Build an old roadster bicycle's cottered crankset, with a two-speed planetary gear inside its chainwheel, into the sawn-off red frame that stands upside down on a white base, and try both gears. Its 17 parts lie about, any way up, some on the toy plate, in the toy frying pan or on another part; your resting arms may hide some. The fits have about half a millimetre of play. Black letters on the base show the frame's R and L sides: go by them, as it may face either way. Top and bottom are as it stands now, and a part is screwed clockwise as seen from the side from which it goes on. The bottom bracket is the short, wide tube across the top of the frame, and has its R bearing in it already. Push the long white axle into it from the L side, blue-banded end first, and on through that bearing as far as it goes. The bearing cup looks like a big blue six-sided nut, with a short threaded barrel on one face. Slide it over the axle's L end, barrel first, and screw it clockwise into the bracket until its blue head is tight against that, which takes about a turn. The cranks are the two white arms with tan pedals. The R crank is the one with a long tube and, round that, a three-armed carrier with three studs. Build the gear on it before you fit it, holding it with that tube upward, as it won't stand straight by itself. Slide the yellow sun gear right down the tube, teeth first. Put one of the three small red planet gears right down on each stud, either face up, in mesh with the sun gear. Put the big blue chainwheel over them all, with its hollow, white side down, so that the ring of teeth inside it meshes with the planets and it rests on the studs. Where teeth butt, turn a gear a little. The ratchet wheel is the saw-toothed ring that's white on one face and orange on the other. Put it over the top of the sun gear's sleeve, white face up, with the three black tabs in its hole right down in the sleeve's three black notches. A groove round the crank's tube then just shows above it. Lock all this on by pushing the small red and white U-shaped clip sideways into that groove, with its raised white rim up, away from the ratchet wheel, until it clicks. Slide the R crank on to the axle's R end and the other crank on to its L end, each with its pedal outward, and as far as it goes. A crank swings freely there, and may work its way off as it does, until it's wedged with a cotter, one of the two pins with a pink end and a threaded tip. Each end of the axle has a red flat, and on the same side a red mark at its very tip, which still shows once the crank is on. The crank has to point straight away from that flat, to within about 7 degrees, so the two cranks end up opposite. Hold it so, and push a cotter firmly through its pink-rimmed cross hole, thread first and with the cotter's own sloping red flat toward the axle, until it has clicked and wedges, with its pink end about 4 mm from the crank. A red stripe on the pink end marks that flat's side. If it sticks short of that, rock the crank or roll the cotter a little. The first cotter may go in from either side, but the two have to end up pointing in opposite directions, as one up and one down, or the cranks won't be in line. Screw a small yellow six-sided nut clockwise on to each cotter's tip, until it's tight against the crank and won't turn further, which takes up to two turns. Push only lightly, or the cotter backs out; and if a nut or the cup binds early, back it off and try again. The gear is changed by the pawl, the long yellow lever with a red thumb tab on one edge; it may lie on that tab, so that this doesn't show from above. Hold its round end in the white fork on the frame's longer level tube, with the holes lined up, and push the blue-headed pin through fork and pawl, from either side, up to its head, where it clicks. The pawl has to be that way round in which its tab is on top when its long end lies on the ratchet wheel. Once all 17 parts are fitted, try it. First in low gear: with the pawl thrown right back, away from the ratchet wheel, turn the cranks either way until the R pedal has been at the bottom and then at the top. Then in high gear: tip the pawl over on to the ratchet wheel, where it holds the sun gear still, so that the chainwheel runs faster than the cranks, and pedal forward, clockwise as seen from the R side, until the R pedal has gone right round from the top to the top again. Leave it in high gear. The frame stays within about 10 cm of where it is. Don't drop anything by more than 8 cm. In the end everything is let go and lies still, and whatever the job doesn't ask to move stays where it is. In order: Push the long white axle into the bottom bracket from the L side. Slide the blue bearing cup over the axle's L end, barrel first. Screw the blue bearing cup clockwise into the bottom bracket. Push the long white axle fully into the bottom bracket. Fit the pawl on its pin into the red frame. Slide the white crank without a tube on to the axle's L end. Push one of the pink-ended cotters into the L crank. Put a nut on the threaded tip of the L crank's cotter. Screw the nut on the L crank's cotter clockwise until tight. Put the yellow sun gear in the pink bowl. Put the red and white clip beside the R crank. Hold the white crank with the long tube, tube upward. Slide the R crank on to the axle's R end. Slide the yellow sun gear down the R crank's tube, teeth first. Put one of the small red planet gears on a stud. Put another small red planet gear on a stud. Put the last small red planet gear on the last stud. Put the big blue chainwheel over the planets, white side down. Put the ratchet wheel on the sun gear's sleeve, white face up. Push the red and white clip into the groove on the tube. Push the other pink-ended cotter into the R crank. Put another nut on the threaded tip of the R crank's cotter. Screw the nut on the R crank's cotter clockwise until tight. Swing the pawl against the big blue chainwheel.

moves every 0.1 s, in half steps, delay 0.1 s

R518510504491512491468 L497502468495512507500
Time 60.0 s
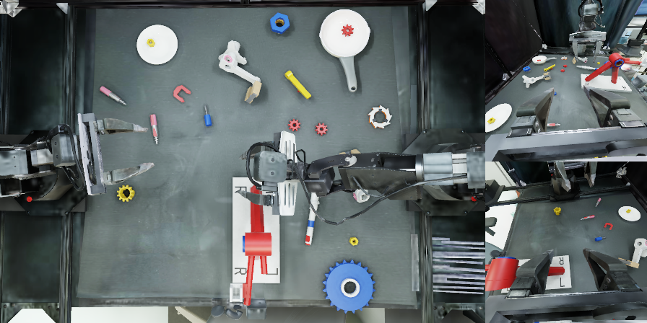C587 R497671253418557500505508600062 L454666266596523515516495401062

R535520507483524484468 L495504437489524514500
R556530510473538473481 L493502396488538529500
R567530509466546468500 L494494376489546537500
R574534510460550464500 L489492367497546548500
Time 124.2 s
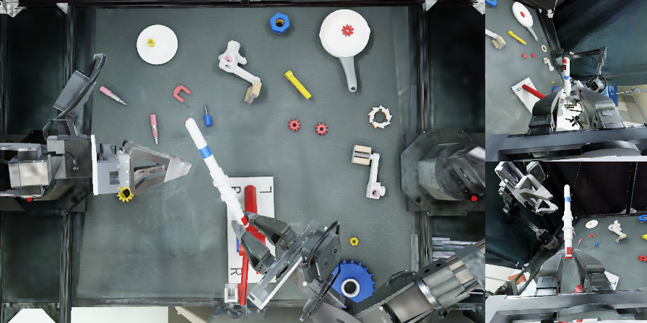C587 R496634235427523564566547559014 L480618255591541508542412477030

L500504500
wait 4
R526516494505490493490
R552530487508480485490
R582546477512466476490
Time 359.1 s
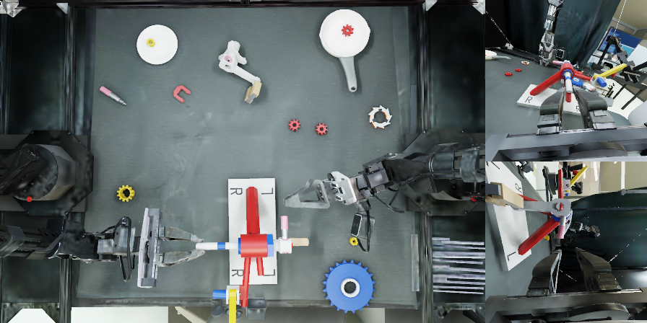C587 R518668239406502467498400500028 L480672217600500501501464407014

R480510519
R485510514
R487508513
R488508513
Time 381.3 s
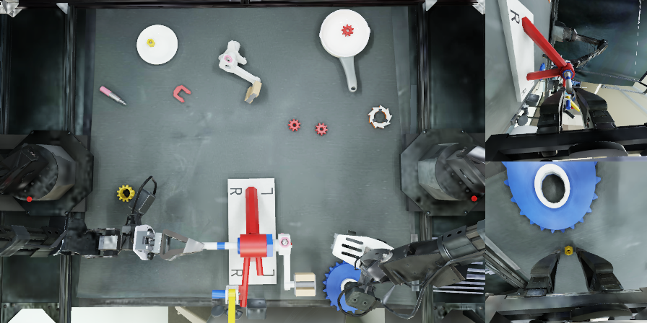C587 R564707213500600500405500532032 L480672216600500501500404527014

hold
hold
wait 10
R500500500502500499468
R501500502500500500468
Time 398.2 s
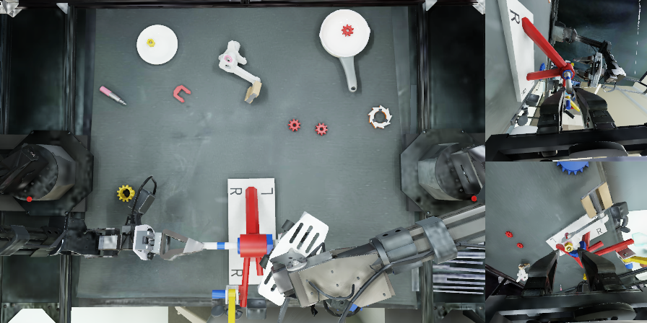C587 R517667220501600504446504416037 L480672217600500501500404527014

R508494494
R506492495
R506494495
R506494495
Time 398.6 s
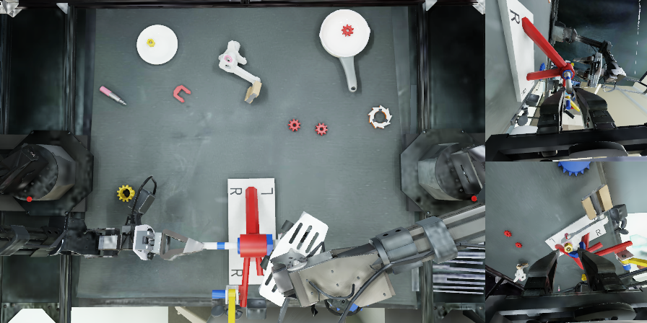C587 R517667220501600504447504415037 L480672217600500501500404527014

R505496497
R503498496
hold
hold
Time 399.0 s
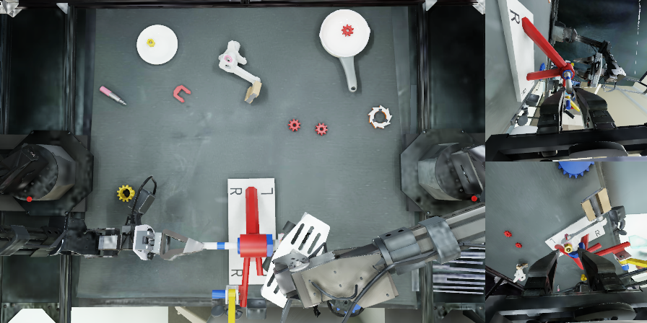C587 R518666219501600503448503415037 L480672217600500501500404527014

hold
R500500500
R502502499
R500502500499500498463
R501502502499500498463
R500502500500500500477
R498502501500500500485
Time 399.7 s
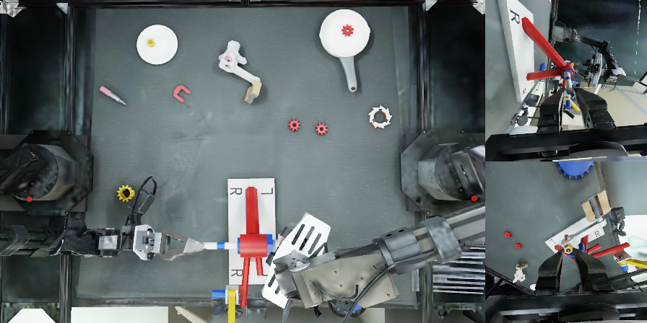C587 R518666219502600503448503414016 L480672217600500501500404527014

R498500501500500500485
R499502503502500499485
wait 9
R499502498498544501490
R500504500500586500490
R500504500500610500490
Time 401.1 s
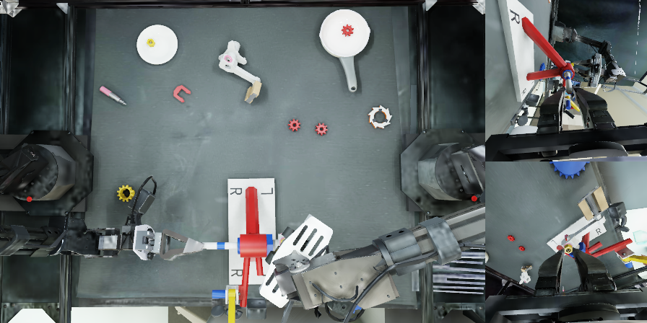C587 R518666219502600503435503424016 L480672217600500501500404527014

R497504499501614502490
R499504498501614502490
R499504498500614500490
R499504498500614500490
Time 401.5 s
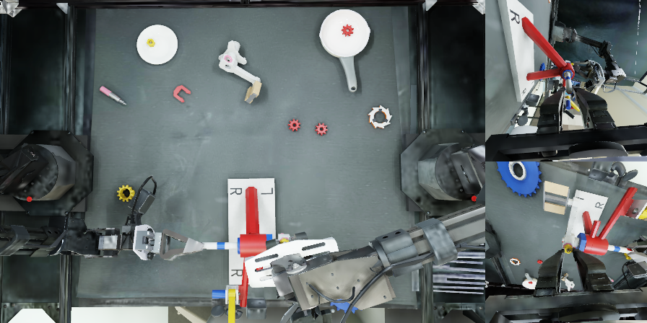C587 R518666219502600503401503487016 L480672217600500501500404527014

R500504500501616502490
R499504498501616502490
R499504498498614501490
R498504501498614501490
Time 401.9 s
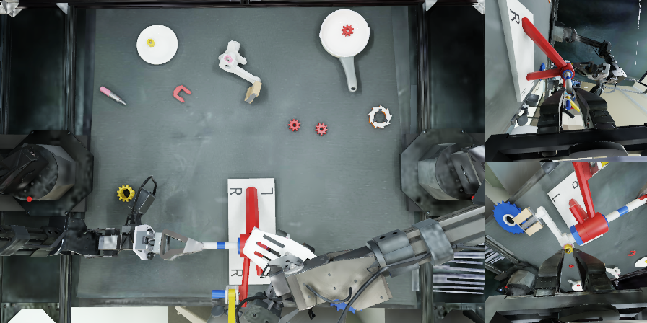C587 R519666219502600503419500558016 L480672217600500501500404527014

R497504499498614501490
R497504499500616500490
R498504501500616500490
R497502499501616502490
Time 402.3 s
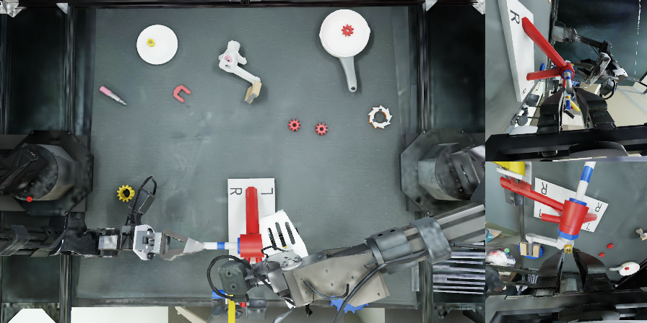C587 R519666219502600502480498598016 L480672217600500501500404527014

R498504501501616502490
R498504501501616502490
R498504501499614503490
R498506501499616503490
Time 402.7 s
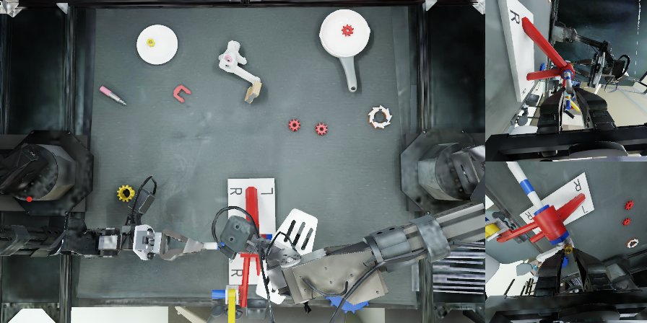C587 R519666219503600503552496586016 L480672217600500501500404527014

R498504501500616504490
R499506503501616502490
R500504500501616502490
R499504503501616502490
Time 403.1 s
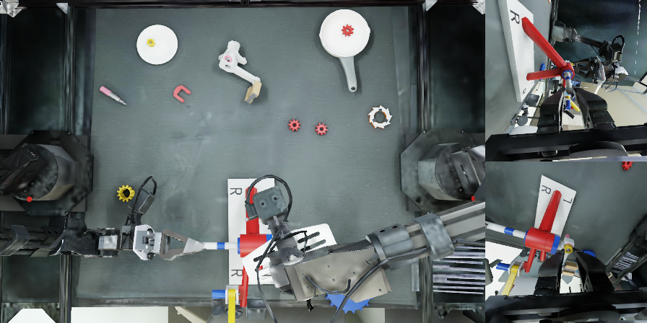C587 R519666219502600503596497528016 L480672217600500501500404527014

R498504501500616504490
R498504501500616504490
R500506500502616504490
R501506502501616502490
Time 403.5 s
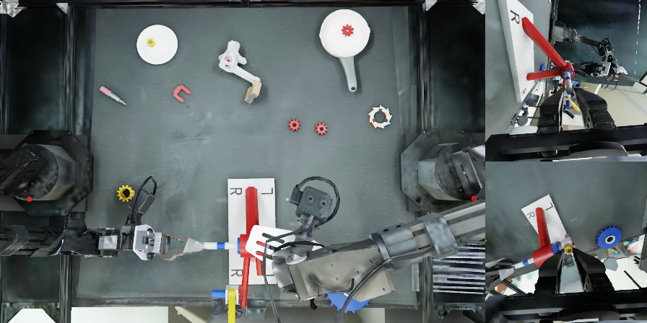C587 R519666219502600502589499454016 L480672217600500501500404527014

R501506502501614502490
R501506502501572502490
R501506502501530502490
R501506502500508500490
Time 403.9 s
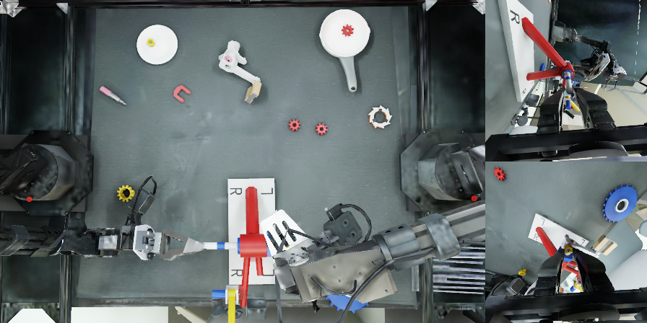C587 R519666219502600502550501413016 L480672217600500501500404527014

R501506502
R501506502
R501506502
R500506500
R500506500
R500506500
R501506502
R503504501500500500523
R503502501500500500523
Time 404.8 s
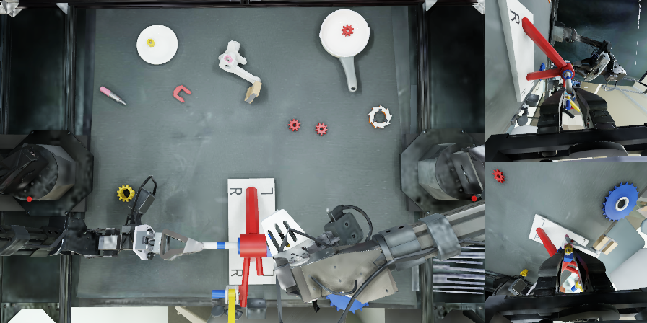C587 R519666219502600502549501413017 L480672217600500501500404527014

R503502501500450500518
R505496502499400498500
R505496502499374498500
R502492504499370498500
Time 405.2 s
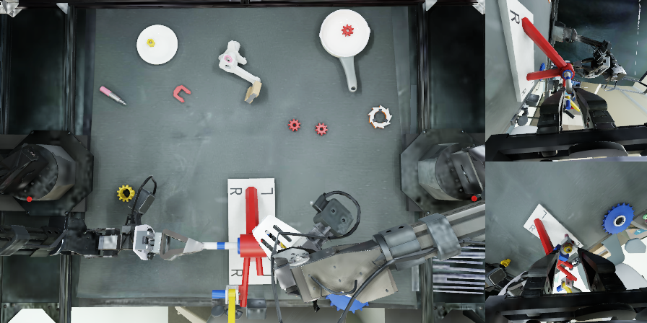C587 R519667218501600502579500439037 L480672217600500501500404527014

R500494504499368498500
R496496502497368499500
R497498499497366499500
R496496497497366499500
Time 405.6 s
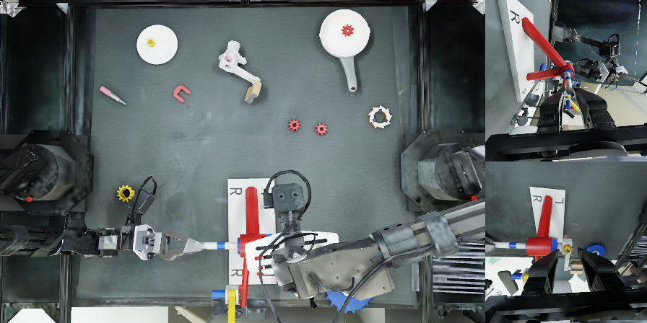C587 R520666219502600502598497520037 L480672217600500501500404527014

R496496500498368501500
R495494498496368502500
R496496500498368501500
R495496498498366501500
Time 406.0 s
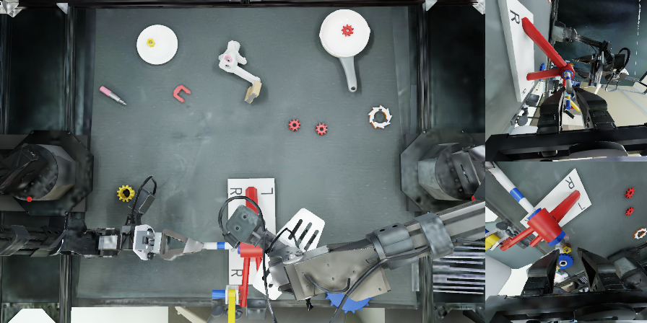C587 R520666220503600502548497588037 L480672217600500501500404527014

R496496497498366501500
R498496496497366499500
R497496495497366499500
R497494495497366499500
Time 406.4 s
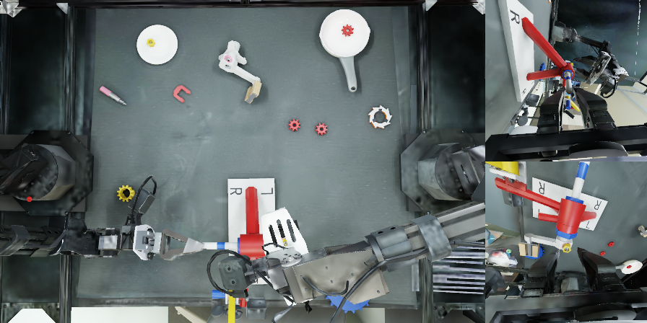C587 R519666220503600502463499593037 L480672217600500501500404527014

R497496495497366499500
R498494492496366500500
R499496494496366500500
R499494494496366500500
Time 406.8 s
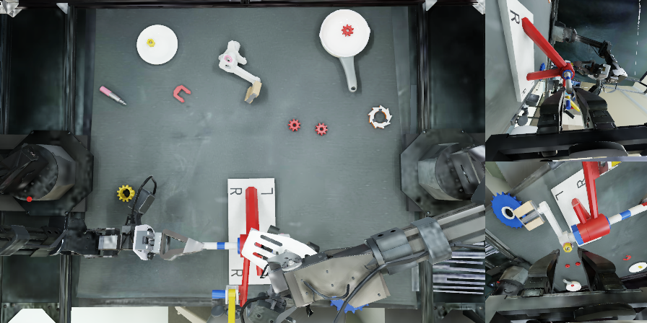C587 R519666220504600503405502532037 L480672217600500501500404527014

R501498493496366500500
R504502491496366500500
R509508487495364498500
R512512480496364496500
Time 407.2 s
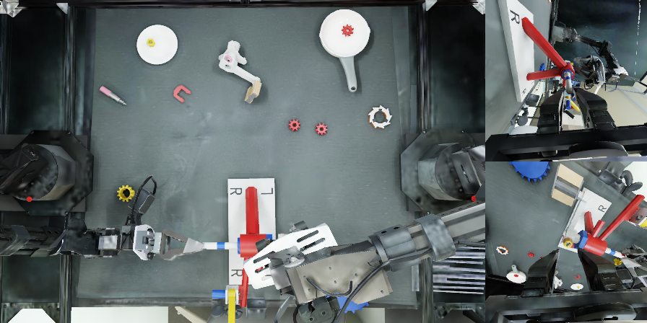C587 R517666222501600505414503450037 L480672217600500501500404527014

R513510473496412496500
R518512469495460494500
R516514474497488495500
R507508492
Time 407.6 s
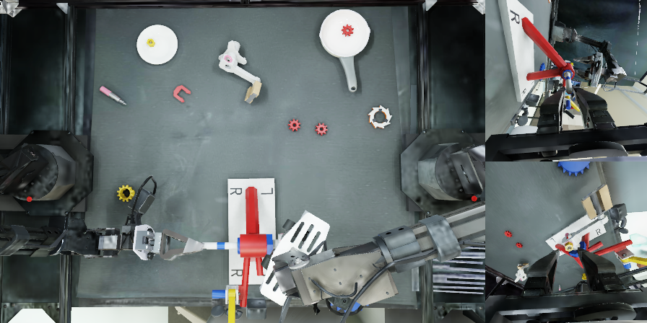C587 R518666220501600503447503415037 L480672217600500501500404527014

R504506500
R504506500
R504506498
R504502498
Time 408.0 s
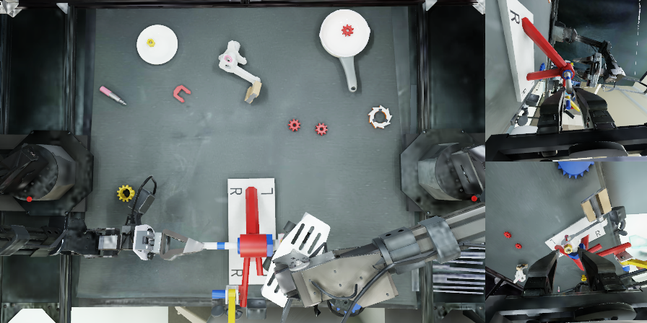C587 R518667219502600503448503415037 L480672217600500501500404527014

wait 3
R498500501
R497498499500496500500
R496496500498498501462
R497498499500498500463
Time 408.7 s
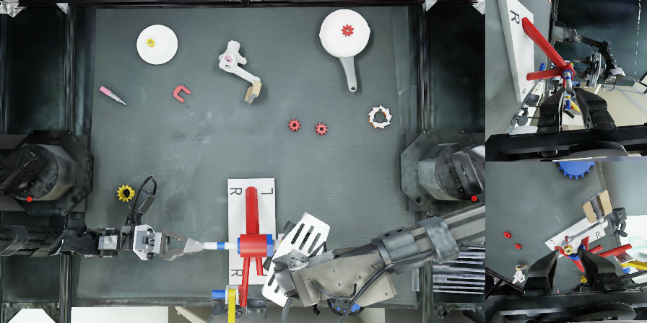C587 R519667219502600503449503414030 L480672217600500501500404527014

R496496502501500502477
R497496499501500502484
R497496499500500500484
R496496500499500503484
R496498500
R498496501
R496496502
R496498502
hold
R496498502
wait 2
R497498499501544502490
R500498500501586502490
